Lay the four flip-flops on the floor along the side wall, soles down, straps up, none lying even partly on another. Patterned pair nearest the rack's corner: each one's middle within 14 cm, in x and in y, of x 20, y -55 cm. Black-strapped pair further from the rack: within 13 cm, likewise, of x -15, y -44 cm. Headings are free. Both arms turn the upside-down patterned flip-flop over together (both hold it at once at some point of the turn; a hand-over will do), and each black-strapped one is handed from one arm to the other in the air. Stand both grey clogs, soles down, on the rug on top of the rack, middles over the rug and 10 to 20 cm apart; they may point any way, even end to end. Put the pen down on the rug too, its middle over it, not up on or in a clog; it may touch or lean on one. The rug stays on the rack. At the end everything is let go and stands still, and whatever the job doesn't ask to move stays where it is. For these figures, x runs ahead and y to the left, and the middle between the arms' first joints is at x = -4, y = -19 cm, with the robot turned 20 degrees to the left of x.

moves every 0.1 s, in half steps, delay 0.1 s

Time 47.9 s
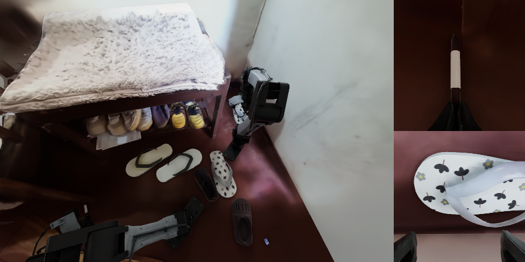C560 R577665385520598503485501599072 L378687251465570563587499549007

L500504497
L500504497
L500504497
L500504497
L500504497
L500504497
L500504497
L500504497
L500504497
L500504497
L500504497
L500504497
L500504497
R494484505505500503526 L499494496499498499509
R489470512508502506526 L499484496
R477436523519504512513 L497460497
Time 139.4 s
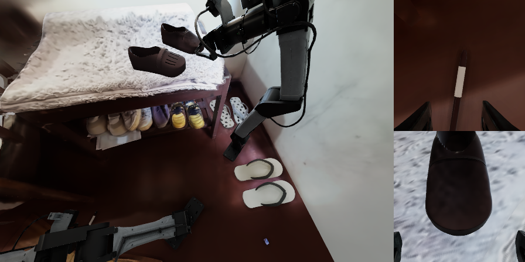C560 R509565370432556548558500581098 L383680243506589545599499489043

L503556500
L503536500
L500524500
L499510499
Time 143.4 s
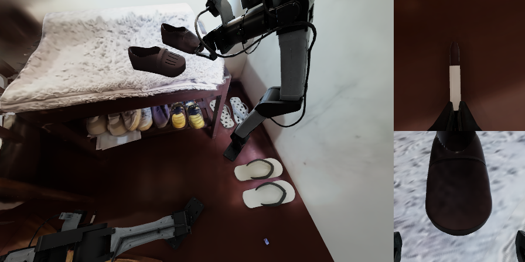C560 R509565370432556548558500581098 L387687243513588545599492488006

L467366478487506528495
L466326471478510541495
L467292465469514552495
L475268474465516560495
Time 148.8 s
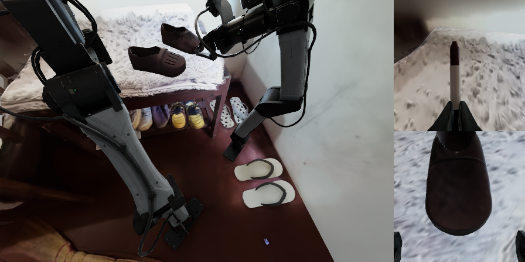C560 R509565370432556548558500581098 L428548342448515584585500552007

L488538519489500494500
L483556526485500492500
L478566533482500489500
L478570535481498488500
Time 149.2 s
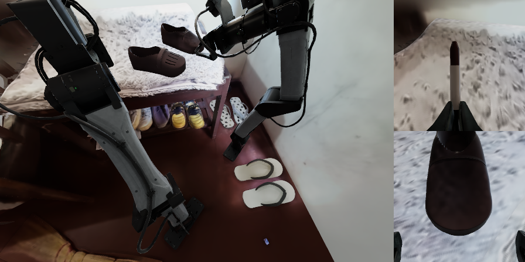C560 R509565370432556548558500581098 L427554345449522583585500552007

L477570537482498489500
L477558534488498492500
L484548525490498495500
L483558526488498492500
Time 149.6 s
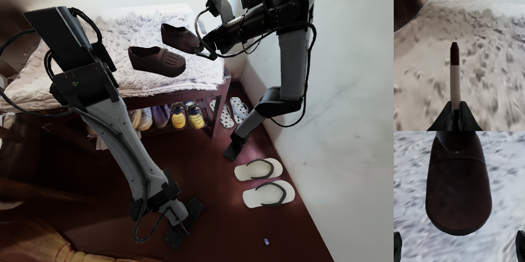C560 R509565370432556548558500581098 L425561348450529582585500552007

L484562525488498492500
L486560520486500491500
L488554516488500492500
L491544514489498494500
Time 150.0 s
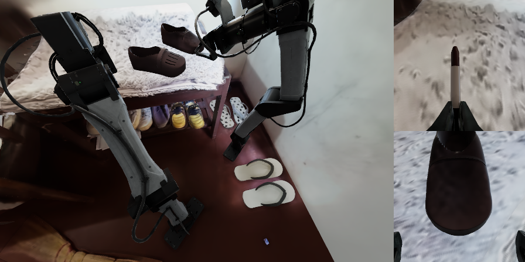C560 R509565370432556548558500581098 L424564350451531581585500552007

L491540514490498495500
L491538511490498495500
L491538511490498495500
L491538511490498495500
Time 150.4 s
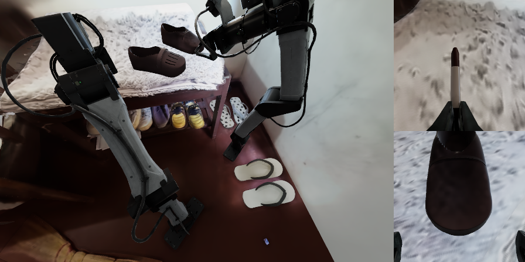C560 R509565370432556548558500581098 L424565350451531581585500552007

L494534511492500494500
L494528508493500495500
L495520507495500497500
L495516507496500498509
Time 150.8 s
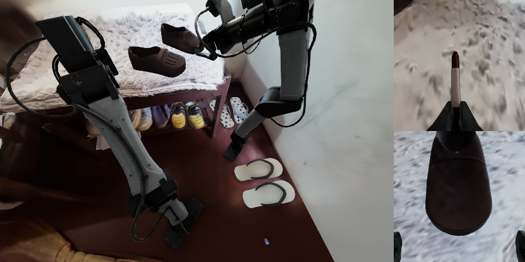C560 R509565370432556548558500581098 L423568351451534580585500552007

L497510505
hold
L502488496
L503484495
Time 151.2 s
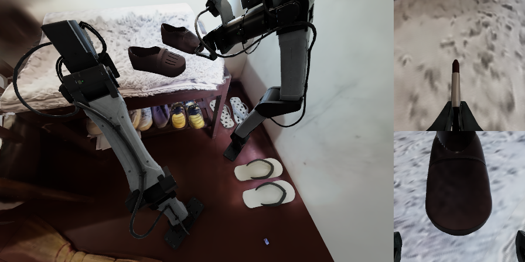C560 R509565370432556548558500581098 L422571352452537579585500552007

L503484495
L503484495
L503484495
L503484495
L503486495
L503486495
L503488495
L503488495
L503490495
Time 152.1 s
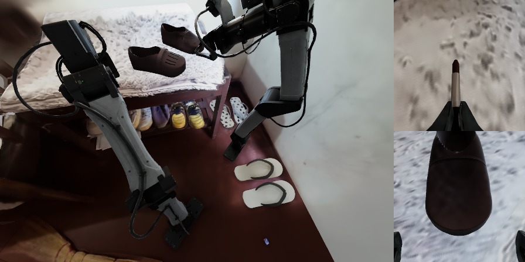C560 R509565370432556548558500581098 L422571352452537579585500552007

L503490495503500500538
L503490495503500500538
L503492495503500500519
L502494496
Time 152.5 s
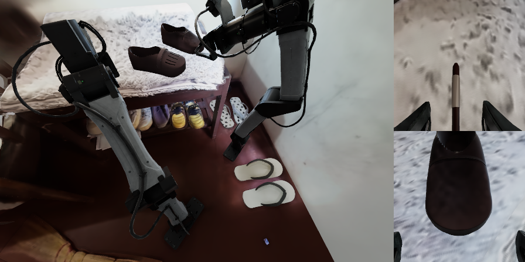C560 R509565370432556548558500581098 L422570352452536580585500552044

hold
hold
L503502492
L510500484
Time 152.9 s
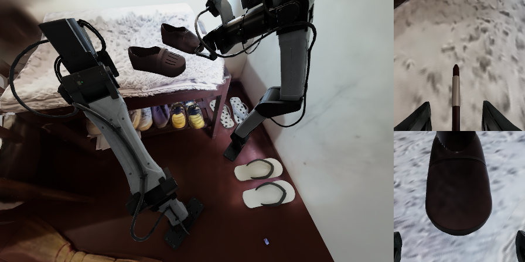C560 R509565370432556548558500581098 L423569351451536580585500552044

L520492466
L529482451
L528478454
L524480460
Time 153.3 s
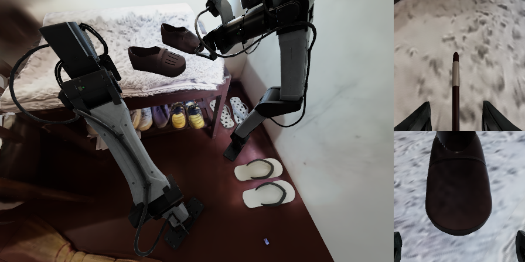C560 R509565370432556548558500581098 L427567345451535580585500552044

L511496479
L502512496
L496520504495498497500
L495518507495498497500
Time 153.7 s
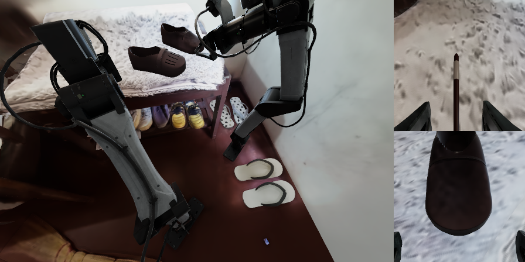C560 R509565370432556548558500581098 L429565342451533581585500552044

L497516505495500497500
L497514505
L495508507
L495506507
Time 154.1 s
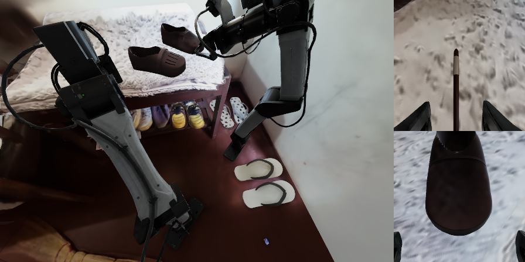C560 R509565370432556548558500581098 L429566341451535580585500552044

L495504507
L497502505
L498498504
L500494500
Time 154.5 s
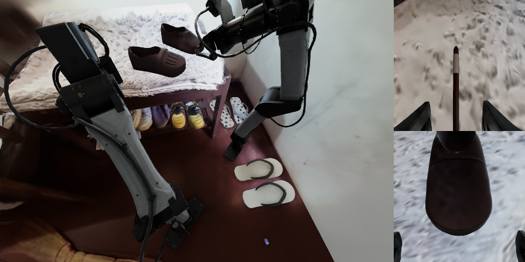C560 R509565370432556548558500581098 L428567342452536580585500552044

L500494500
hold
hold
hold
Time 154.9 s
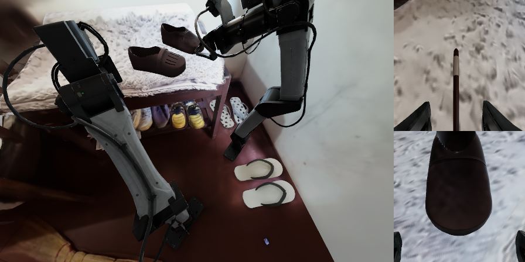C560 R509565370432556548558500581098 L428567342451536580585500552044

hold
hold
hold
hold
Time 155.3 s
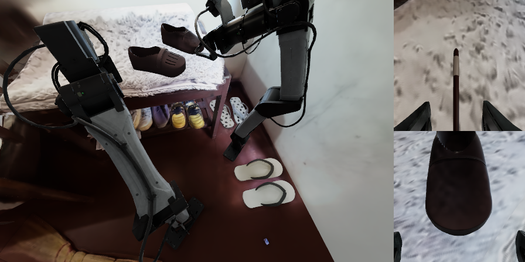C560 R509565370432556548558500581098 L428567342452536580585500552044

hold
hold
hold
hold
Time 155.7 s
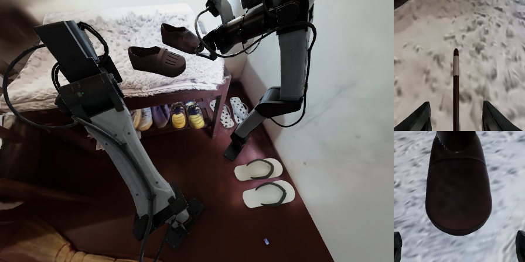C560 R509565370432556548558500581098 L428567342452536580585500552044

hold
hold
hold
hold
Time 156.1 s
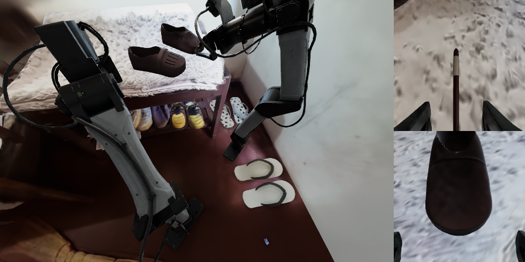C560 R509565370432556548558500581098 L428567342452536580585500552044

done
